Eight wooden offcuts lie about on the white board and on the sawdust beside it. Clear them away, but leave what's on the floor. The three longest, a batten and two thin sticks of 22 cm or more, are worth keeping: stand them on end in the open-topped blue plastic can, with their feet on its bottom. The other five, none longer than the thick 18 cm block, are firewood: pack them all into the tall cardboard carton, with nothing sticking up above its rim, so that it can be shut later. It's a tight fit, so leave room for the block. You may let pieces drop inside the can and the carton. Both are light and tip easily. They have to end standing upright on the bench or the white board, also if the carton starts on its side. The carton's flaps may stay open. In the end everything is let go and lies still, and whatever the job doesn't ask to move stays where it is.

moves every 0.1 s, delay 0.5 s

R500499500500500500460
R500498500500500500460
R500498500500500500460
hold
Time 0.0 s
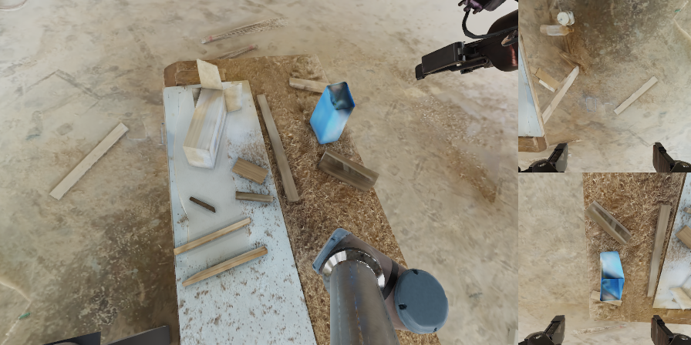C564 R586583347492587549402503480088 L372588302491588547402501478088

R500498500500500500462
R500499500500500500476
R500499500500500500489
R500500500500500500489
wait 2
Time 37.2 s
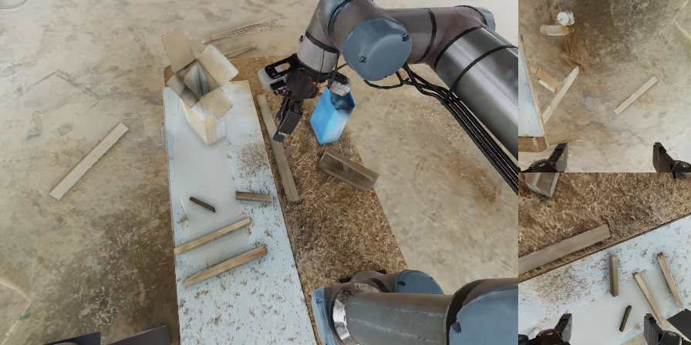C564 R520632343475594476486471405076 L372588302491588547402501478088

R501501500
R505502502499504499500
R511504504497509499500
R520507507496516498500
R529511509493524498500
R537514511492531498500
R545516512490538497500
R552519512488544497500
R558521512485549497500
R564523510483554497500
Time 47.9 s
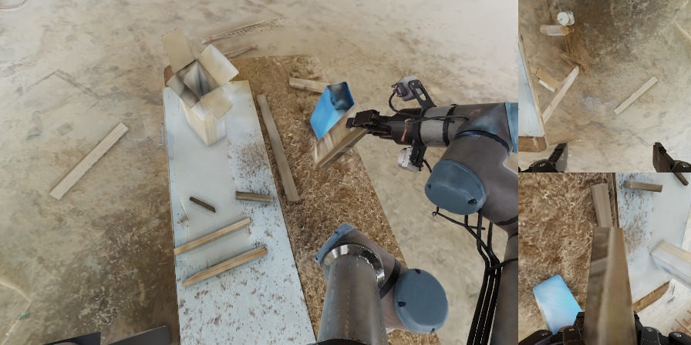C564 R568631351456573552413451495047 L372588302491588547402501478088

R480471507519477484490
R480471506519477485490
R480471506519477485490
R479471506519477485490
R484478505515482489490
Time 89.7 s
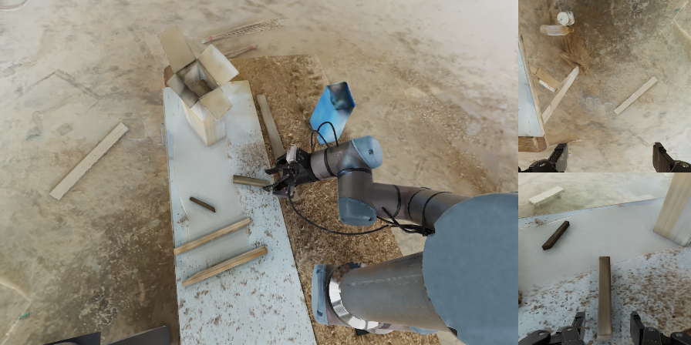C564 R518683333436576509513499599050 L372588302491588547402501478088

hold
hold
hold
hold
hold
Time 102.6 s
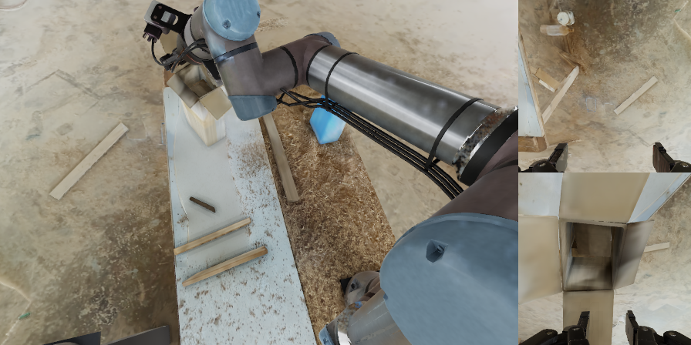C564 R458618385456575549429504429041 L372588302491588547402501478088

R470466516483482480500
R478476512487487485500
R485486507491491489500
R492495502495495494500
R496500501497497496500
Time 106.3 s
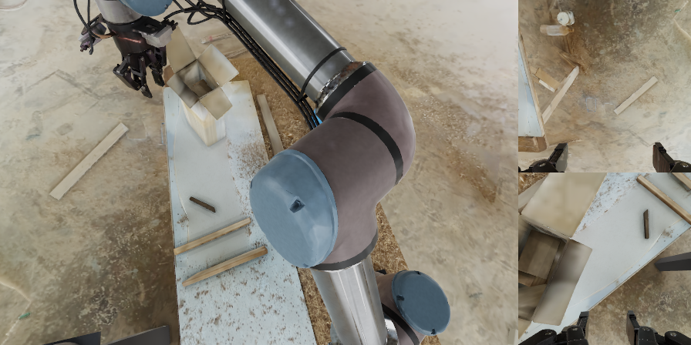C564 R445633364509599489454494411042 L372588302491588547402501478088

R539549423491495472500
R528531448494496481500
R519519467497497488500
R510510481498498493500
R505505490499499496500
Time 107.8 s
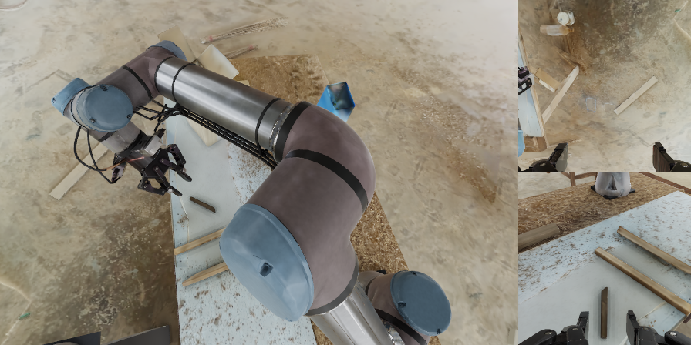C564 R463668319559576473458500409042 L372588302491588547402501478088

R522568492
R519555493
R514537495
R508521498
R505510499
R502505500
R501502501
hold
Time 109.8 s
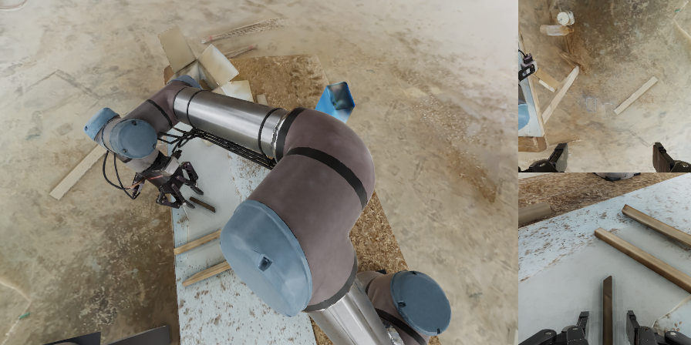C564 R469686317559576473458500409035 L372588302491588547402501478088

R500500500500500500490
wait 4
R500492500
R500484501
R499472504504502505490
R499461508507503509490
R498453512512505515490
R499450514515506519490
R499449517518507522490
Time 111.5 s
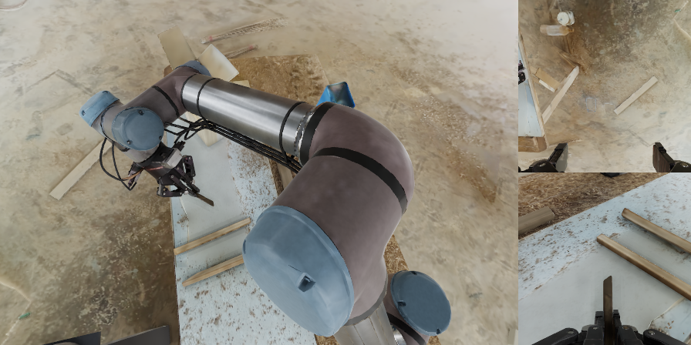C564 R469675320550584477455502411011 L372588302491588547402501478088

R498449525521508525490
R499449526520508526490
R499449526520508526490
R499449526520507526490
R499449527521507525490
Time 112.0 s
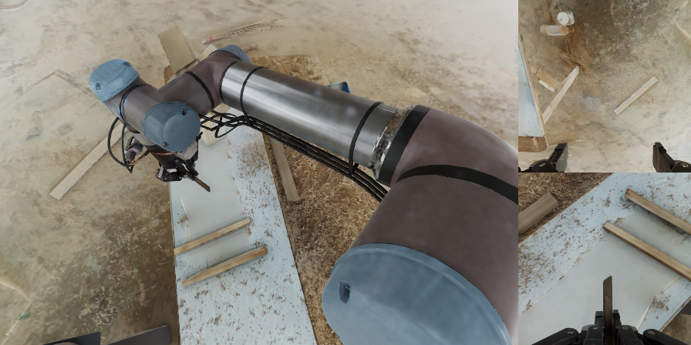C564 R468660326525596493448508415011 L372588302491588547402501478088

R499449527521507525490
R499449528521507525490
R500449528521508525490
R500449528520508526490
R500449528520508526490
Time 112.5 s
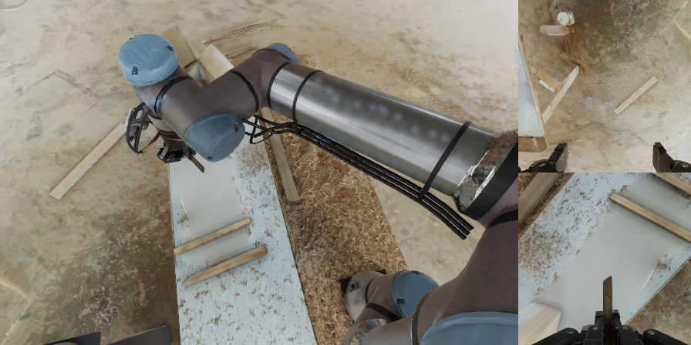C564 R467646334499599512439509421011 L372588302491588547402501478088

R500449528520507526490
R500449528521507525490
R500449528521507525490
R500449528521507525490
R500461521516505519490
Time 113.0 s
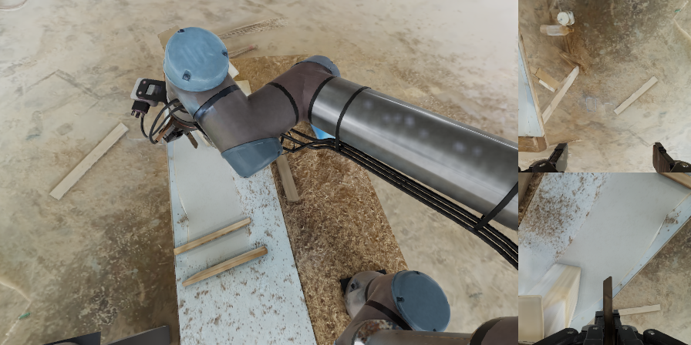C564 R467631343475591534431508428011 L372588302491588547402501478088

R501473514511504513490
R501484507506502508490
R501491503503501504490
R501495501
R500497500
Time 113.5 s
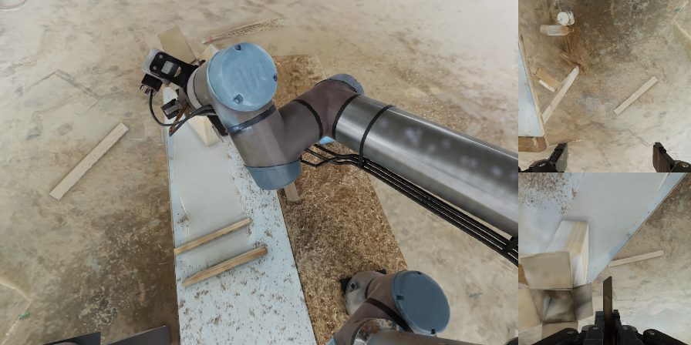C564 R466618351458575552425503434011 L372588302491588547402501478088

hold
hold
hold
hold
hold
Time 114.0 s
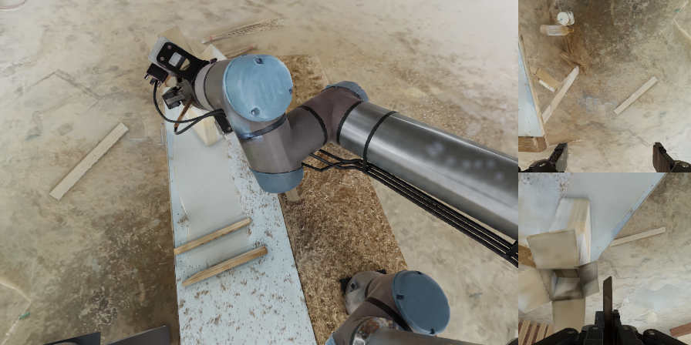C564 R466611355452565559422500437011 L372588302491588547402501478088

R498499520
R496497567
R498496615
R499497607
R504499605
R505500573
R504501547
R503501527
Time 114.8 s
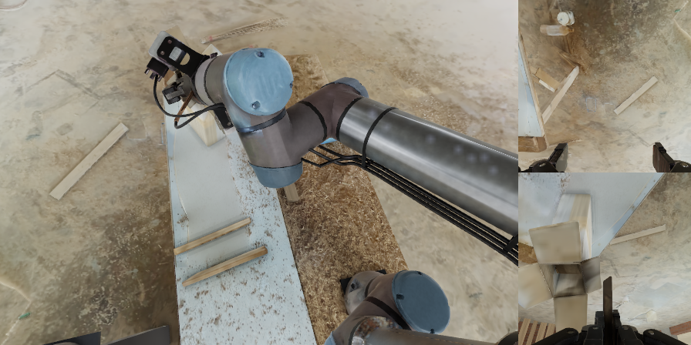C564 R465610360452564559422500437011 L372588302491588547402501478088

R501501514
R500501507
R500501504
hold
hold
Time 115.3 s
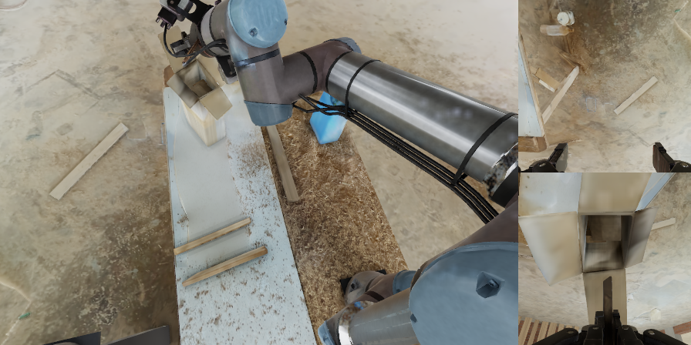C564 R465609386452564559422500437011 L372588302491588547402501478088

R500501498
R500500498
R500500498
R500500498
R500500498
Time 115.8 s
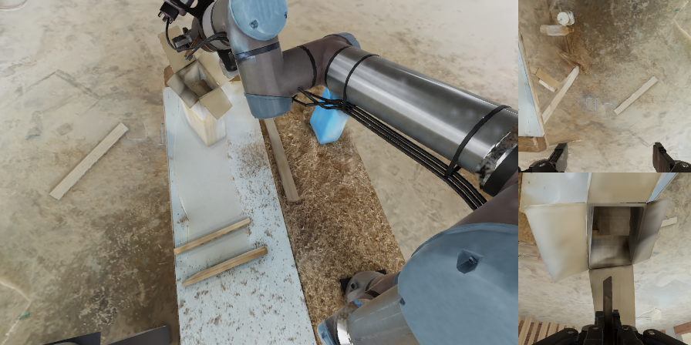C564 R466610390452564559422500437011 L372588302491588547402501478088

R500499498
R500498499
hold
hold
hold
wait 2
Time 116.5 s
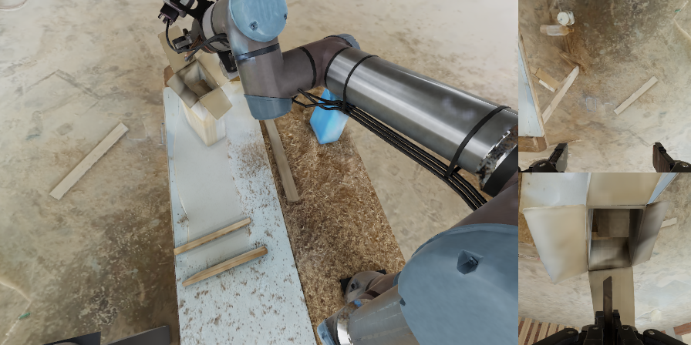C564 R466610389452565559422500437011 L372588302491588547402501478088

R501520506
R505556513
R507575516
R507570514
R506551509
R504531505
R503517503
R502510501
R501506501
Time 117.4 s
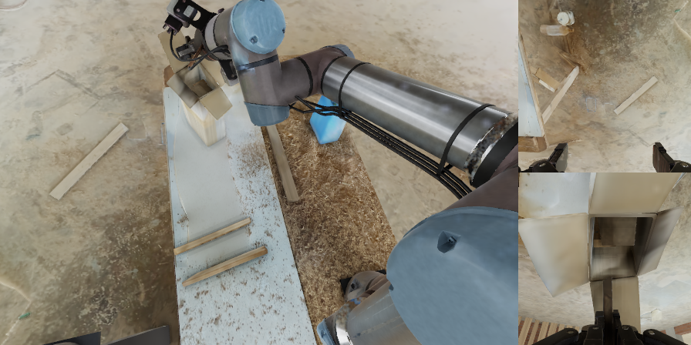C564 R466618391452564560422500437011 L372588302491588547402501478088

R501504500
R500502500
hold
hold
hold
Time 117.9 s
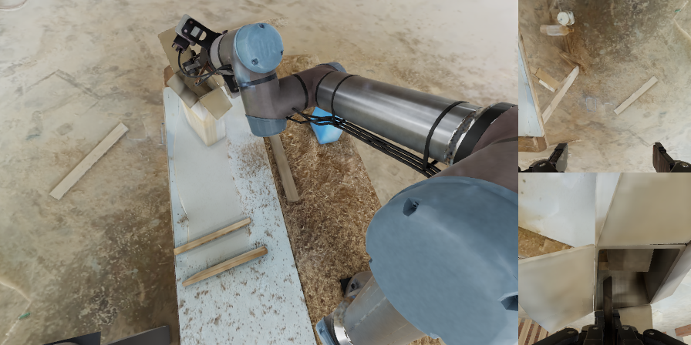C564 R467628393452564560422500437011 L372588302491588547402501478088

hold
R500499500499500500514
R500499500499500500514
R500498500500500500514
R500498500500500501514
R500498500500501501506
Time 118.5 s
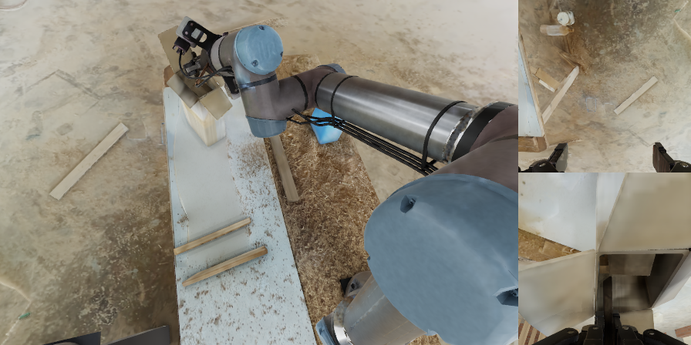C564 R467629393452564559422500437011 L372588302491588547402501478088

R500498500
hold
hold
hold
hold
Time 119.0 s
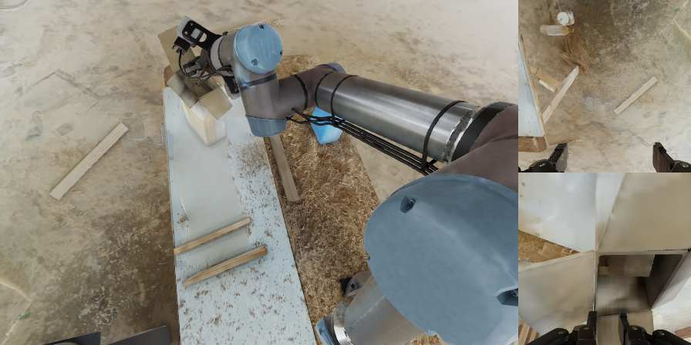C564 R467629393452565559422500437025 L372588302491588547402501478088

hold
hold
R500500499
R500499499
R501497498496503500500
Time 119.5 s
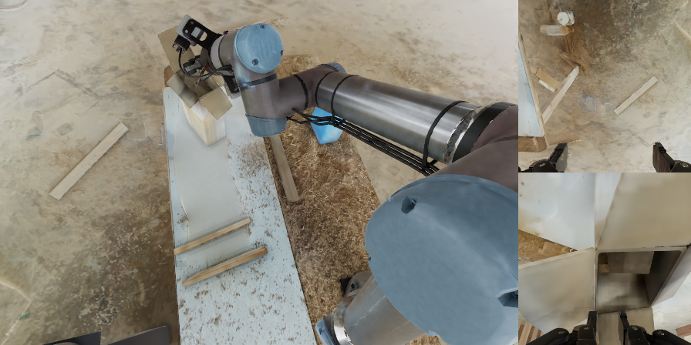C564 R467628393452565559422499438025 L372588302491588547402501478088

R502496497491506502500
R503494497486511503523
R503492497481515505523
R503492496478518506523
R503492495476520506522
R503492495475521506510
R503492495475521506500
R503492494475521506500
R503492494474521506500
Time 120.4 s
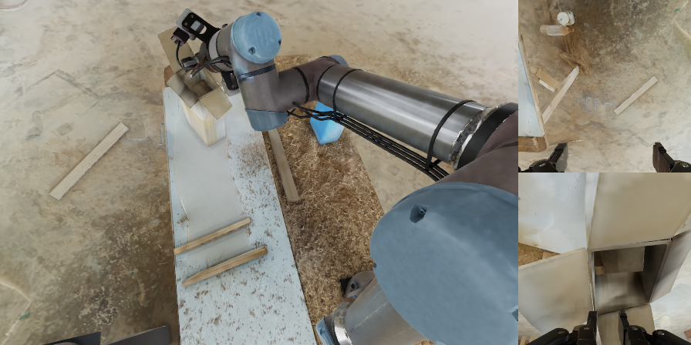C564 R468628392454569557418493443025 L372588302491588547402501478088

R503493494474521507500
R504493494474521507500
R504494495474521507500
R504495495474521506500
R503495495474522506500
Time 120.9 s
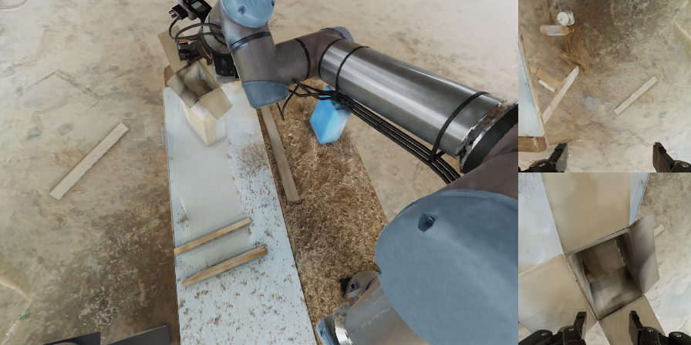C564 R469626390462581545409475467047 L372588302491588547402501478088

R503495494474522506500
R503495494474522506500
R503495494474521506500
R503495494474521507500
R503495494474521507500
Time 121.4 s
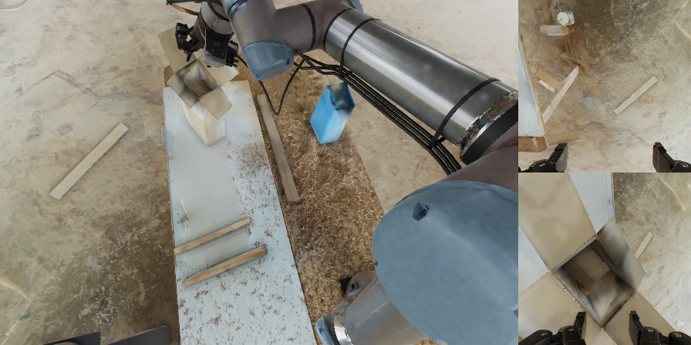C564 R470623388464588530407464496047 L372588302491588547402501478088

R503495494474521507500
R503495494474521507500
R503495494474521506500
R503495494473522506500
R503495494473522506500
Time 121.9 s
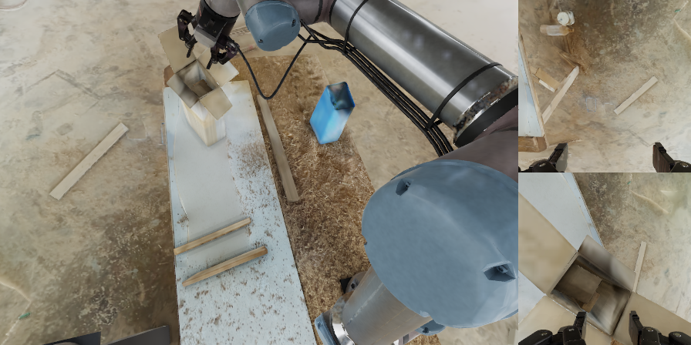C564 R471621386464592514411462526047 L372588302491588547402501478088

R503495495473522506500
R503495495474521507500
R503495495474521507500
R502495495474521507500
R502495494474521506500
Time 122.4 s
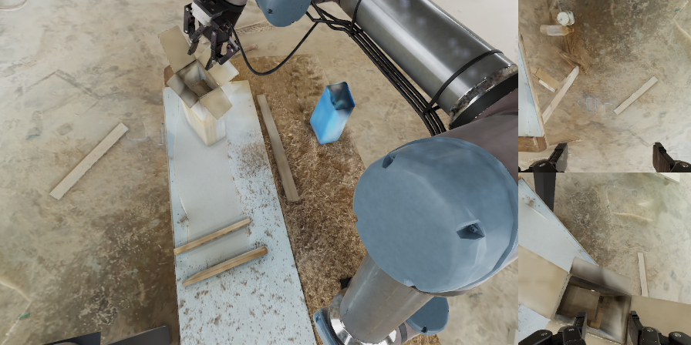C564 R471620384459591497423467554047 L372588302491588547402501478088

R502495494474521506500
R502495495474521506500
R502496497480517505500
R502497498486512504500
R501499500492507502500
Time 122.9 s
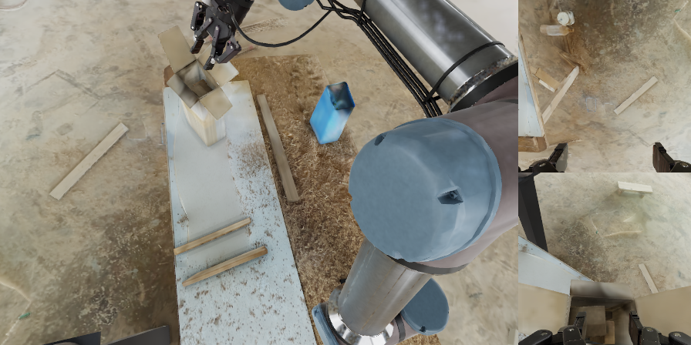C564 R472618382451586483439481577047 L372588302491588547402501478088

R501501500495504501500
hold
hold
hold
hold
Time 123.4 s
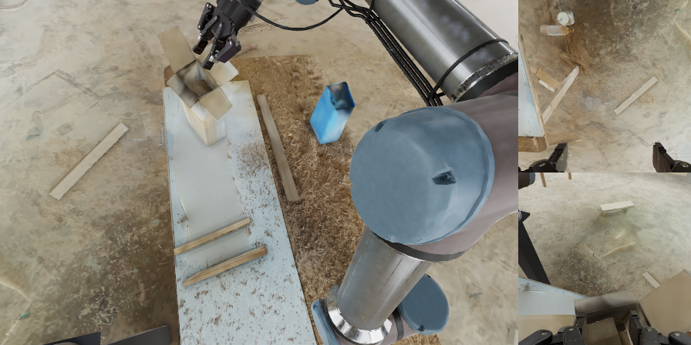C564 R473616380443578474455497589047 L372588302491588547402501478088

hold
hold
hold
hold
hold
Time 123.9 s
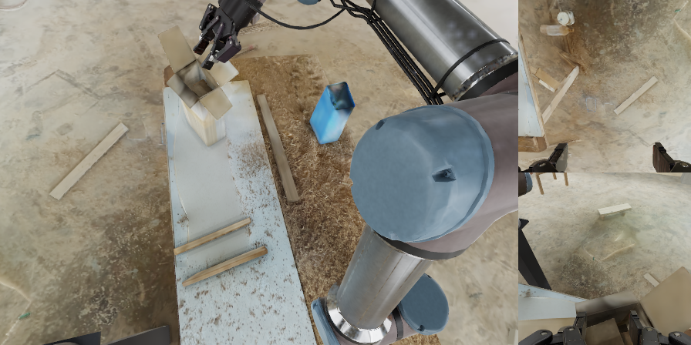C564 R473616380442577473457500591047 L372588302491588547402501478088

hold
R502499497
R507499489
R516500476
R526501459
R536504442
R544509425
R550516410
R553525397
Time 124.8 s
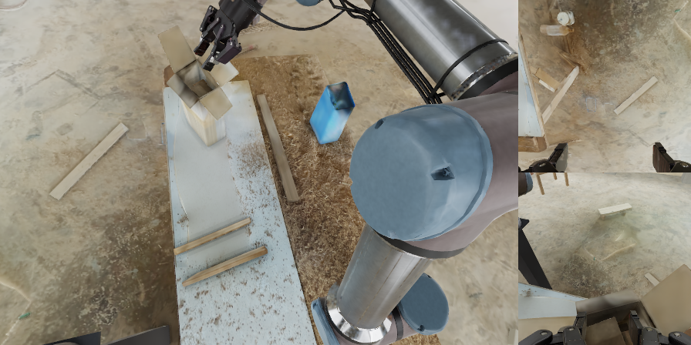C564 R473617379442577473457500590047 L372588302491588547402501478088

R553534387
R540529411
R538536408
R535542407
R535549402
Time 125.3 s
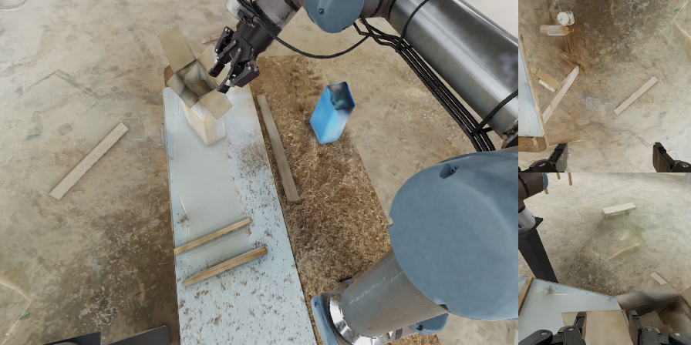C564 R484619362442577473457500590047 L372588302491588547402501478088

R533554402
R528554410
R523548424
R516538443
R510525463
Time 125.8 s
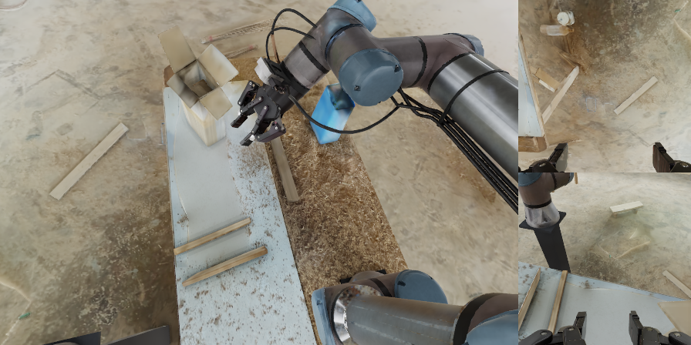C564 R498629333442577473457500590047 L372588302491588547402501478088

R506515478
R503508489
R501504495
R501501498
R500500499
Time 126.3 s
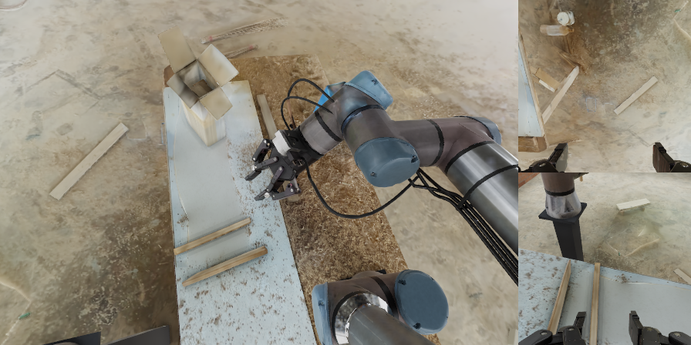C564 R507643308442577473457500590047 L372588302491588547402501478088

hold
hold
hold
hold
hold
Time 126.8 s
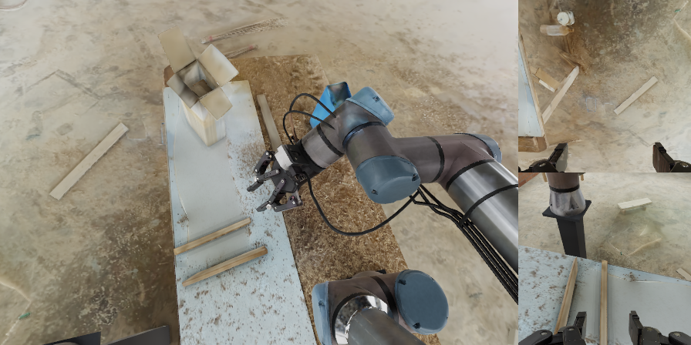C564 R508646304442577473457500590047 L372588302491588547402501478088

R499504501
R498513504
R496527507
R493544509
R490559509
R489571506
R488578501
R488579494
R489576488
R491568484
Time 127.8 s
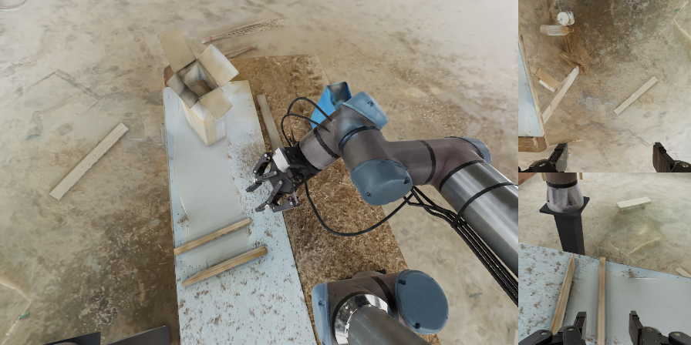C564 R507651306442577473458500591047 L372588302491588547402501478087

R493557483
R495542485
R497527489
R498516493
R499508496
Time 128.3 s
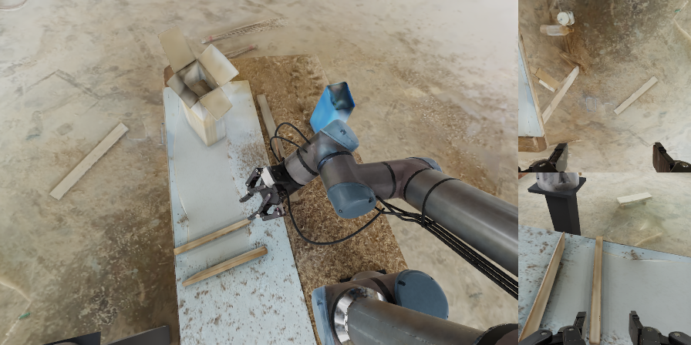C564 R504674306442577473458500591047 L372588302491588547402501478087

R500504497
R500502498
R500501499
hold
hold
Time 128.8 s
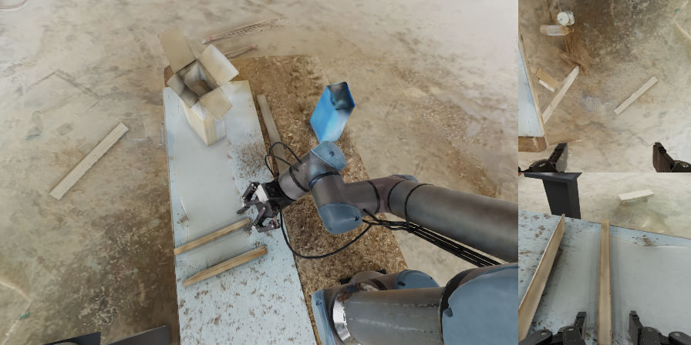C564 R502685302442577473458500591047 L372588302491588547402501478087

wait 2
R500500500499500500460
R500500500499500500460
R500500500499500500460
hold
R500500501500500500466
R500500501500500500480
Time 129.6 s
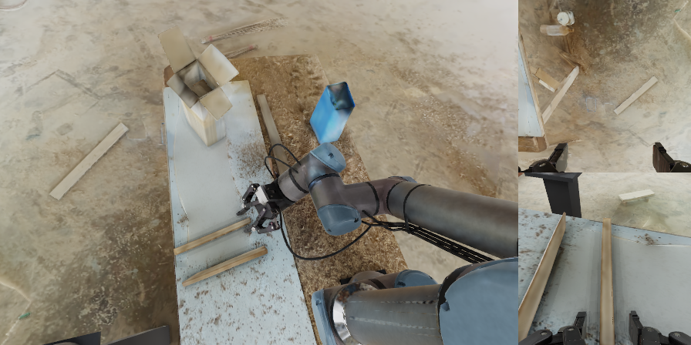C564 R502686302442577473457500590047 L372588302491588547402501478087

R500500500500500500485
R500500500500500500485
R500500500500500500485
hold
hold
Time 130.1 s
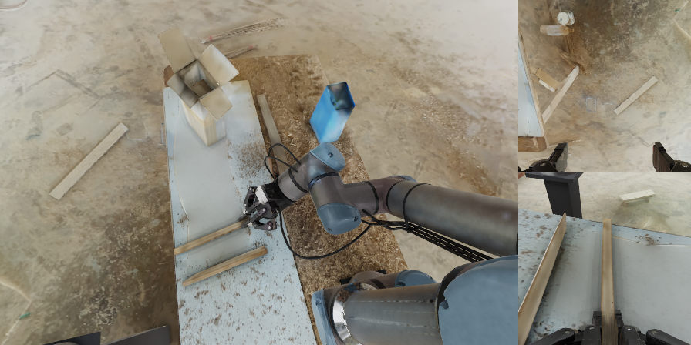C564 R502686302442577472457501590015 L372588302491588547402501478087

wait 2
R502489503
R505478506
R512462515505497498490
R519451523509494496490
R526444531514490493490
R531441537518487491490
R535441541521484490490
R537441543523483489490
R539442545524483489490
R540443546525482489490
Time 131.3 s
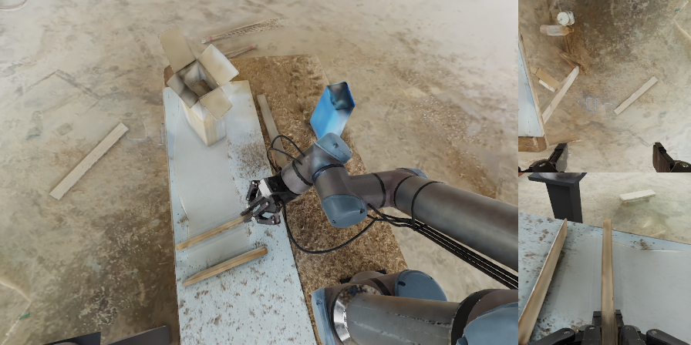C564 R504679305444578473455499590015 L372588302491588547402501478087

R540444547525482488490
R541445548525482488490
R541445549525482488490
R542446549525483488490
R542446550525483488490
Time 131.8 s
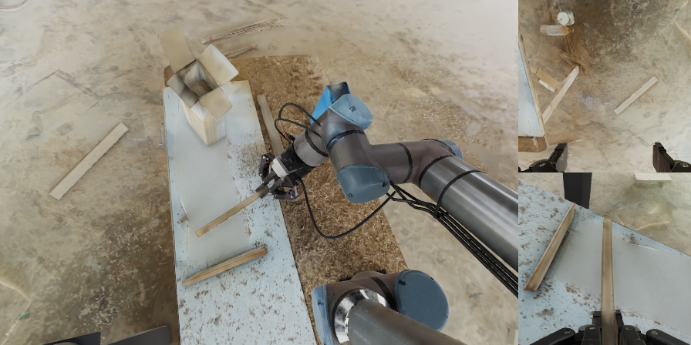C564 R514662317455588483441485580015 L372588302491588547402501478087

R542447550524483488490
R542447551524482488490
R542447551525482488490
R542447552525482488490
R542447552525482488490
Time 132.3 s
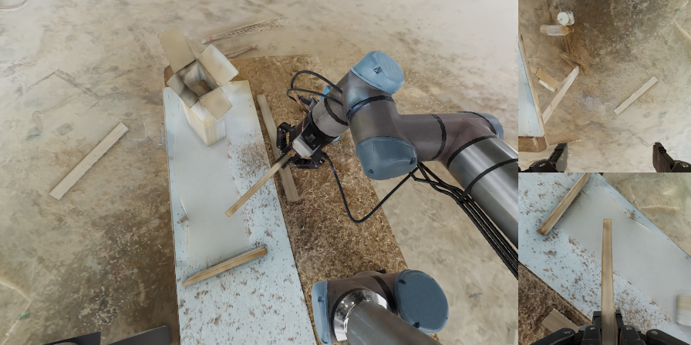C564 R526646332467594500426474562015 L372588302491588547402501478087

R543448552525482488490
R543448552525483488490
R543448552525483488490
R543448552525483488490
R543448552525483488490
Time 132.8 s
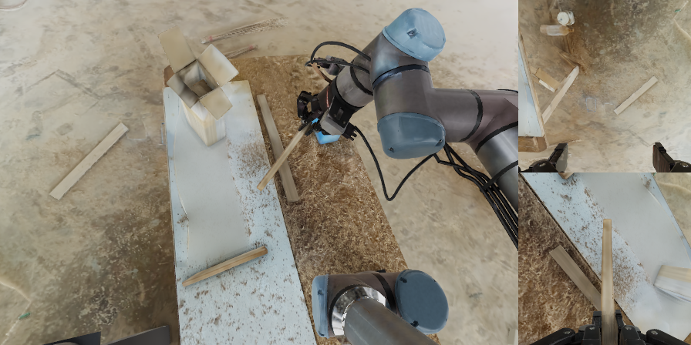C564 R538631348476595519413470539015 L372588302491588547402501478087

R542448552525482488490
R542448552525482488490
R542449552525482488490
R543449552525482488490
R543449552525482488490
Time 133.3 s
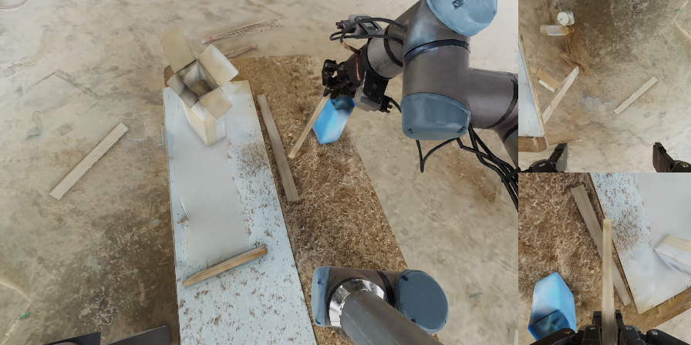C564 R550615364481590540405474515015 L372588302491588547402501478087

R543450552525483488490
R543450552525483488490
R532462540519487491490
R522473527513491493490
R513485515507495496490
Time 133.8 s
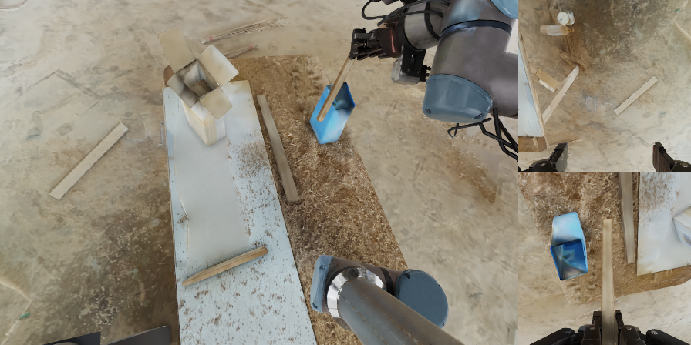C564 R562600380482579559402484491015 L372588302491588547402501478087

R507492508504497498490
R503496504
R502498502
hold
hold
